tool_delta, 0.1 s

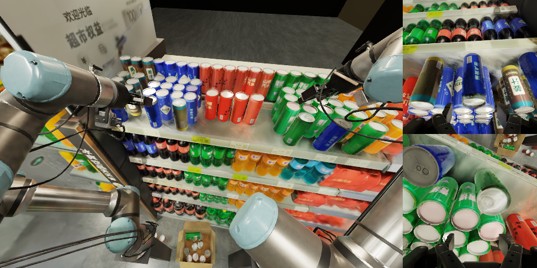R 400 324 463, -10 87 47, -97 1 -23, 73. L -210 327 447, 17 67 72, -97 0 24, 72. Camera 502, 1 75 67, 100 -2 0

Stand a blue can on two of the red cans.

R571439466523494540499 L500500500500500500501
